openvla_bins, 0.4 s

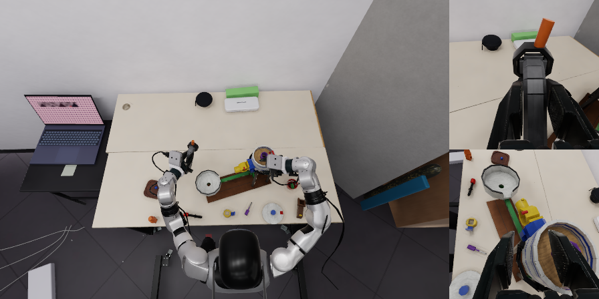R 146 65 881, -76 6 64, 10 -97 21, 38. L -149 18 962, 40 -67 63, 91 26 -31, 22. Camera 1116, -1 -44 -90

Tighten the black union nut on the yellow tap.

108 130 133 129 126 117 124 156 138 114 147 145 175 32
